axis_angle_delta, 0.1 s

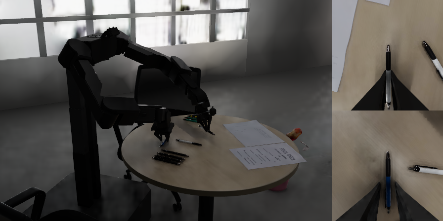R 396 -59 18, -1 35 -94, 100 4 1, 32. L 579 80 45, 33 -16 -93, -62 -78 -8, 10. Camera 993 -1665 797, -32 88 -34, 94 34 0

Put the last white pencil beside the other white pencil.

right position: -0.2 -0.1 -0.4; rotation: -0.07 0.89 -0.46 0.5; gripper: 3.1
left position: -0.7 -3.5 0.5; rotation: -0.31 0.03 0.95 7.9; gripper: 0.4
